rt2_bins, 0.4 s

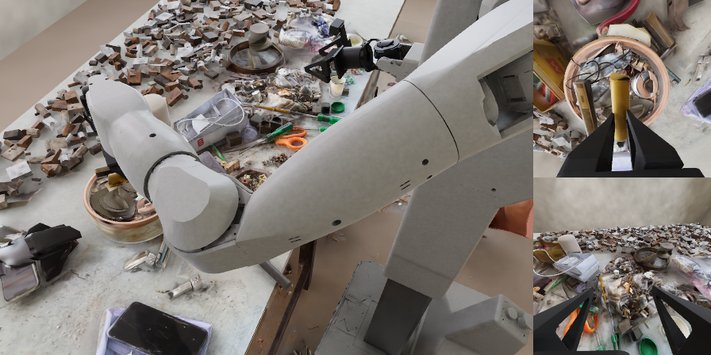R 452 -260 194, 93 -1 -36, -1 -100 1, 89. L 661 297 152, -1 0 -100, -80 61 1, 17. Camera 52 754 904, 32 -59 -74, -88 -48 0

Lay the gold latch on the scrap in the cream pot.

0 128 128 128 128 128 128 2 134 126 102 129 129 129 255
